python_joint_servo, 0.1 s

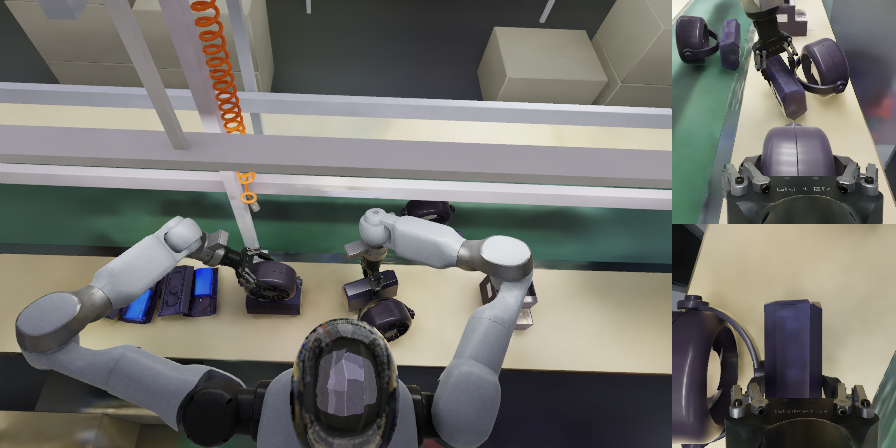R joints 22 64 -82 86 18 -32 -72, 428 -104 87, -18 -2 -98, 91 36 -18, 63. L joints 133 17 -73 -99 -54 0 57, 404 198 215, 0 -72 -69, -100 0 0, 78. Camera -86 19 1341, 51 0 -86, 3 -100 2
right.servo_j([0.383, 1.119, -1.434, 1.492, 0.319, -0.565, -1.252])
right.gripper.move(0.063)
left.servo_j([2.317, 0.292, -1.282, -1.728, -0.945, -0.007, 0.997])
left.gripper.move(0.078)

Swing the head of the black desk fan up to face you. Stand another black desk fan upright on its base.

right.servo_j([0.379, 1.120, -1.439, 1.487, 0.317, -0.565, -1.260])
right.gripper.move(0.023)
left.servo_j([2.319, 0.292, -1.279, -1.727, -0.943, -0.002, 0.994])
left.gripper.move(0.037)
